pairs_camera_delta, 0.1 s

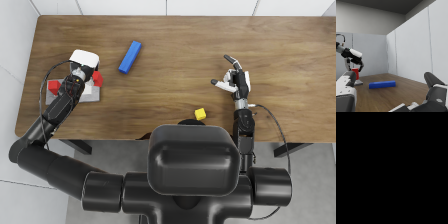R 201 -163 1044, -82 -54 -20, 46 -82 34, 105, tips -4 73 186, -4 199 180, -14 122 115, -33 124 111, -52 127 109. L -288 -139 1075, 0 32 95, 19 -93 31, 35, tips 9 115 181, 8 169 177, 17 124 114, 36 124 110, 55 127 108. Camera 1065, -2 -32 -95

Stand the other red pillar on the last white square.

L: position x=-25 y=+10 z=+2 rotation rx=-0.1 ry=-0.7 rz=-4.9 grip=-23 index index_x=+0 index_y=+0 index_z=+0
